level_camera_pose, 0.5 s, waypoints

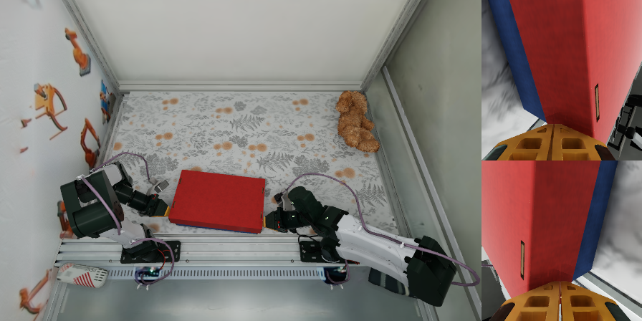R 87 884 260, -79 61 2, 61 79 0, 0. L -250 881 296, 77 60 -20, 58 -80 -16, 0. Camera 946, 0 87 50, 100 0 0
R522721315421561502561579500000 L438720324577560480558420484000

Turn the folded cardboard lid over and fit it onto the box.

R521721316419559503559581502000 L438723324578559481558420486000
